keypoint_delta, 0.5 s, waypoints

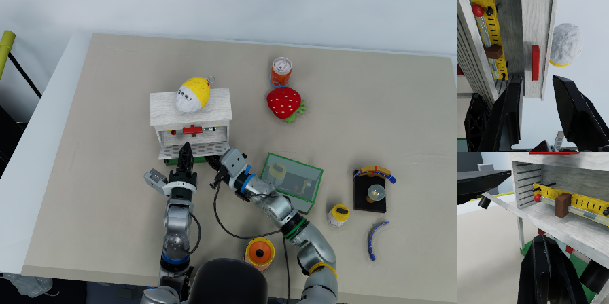R -48 906 427, -78 12 62, 62 -1 78, 0. L -90 837 412, 10 1 100, 0 -100 2, 27. Camera 1058, 1 90 44, 100 -1 0

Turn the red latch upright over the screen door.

R526489533506498509508499508 L500500500499495500499504500
